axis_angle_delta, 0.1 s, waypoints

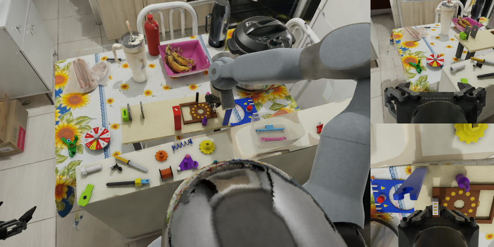R 550 -213 189, 26 -5 -97, 6 100 -3, 13. L 293 468 295, 73 -30 -61, -37 -93 2, 102. Camera 4 48 1019, 51 -13 -85, -25 -97 0

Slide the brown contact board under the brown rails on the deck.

right position: 0.1 2.6 0.0; rotation: 0.92 0.35 0.17 1.8; gripper: 0.0
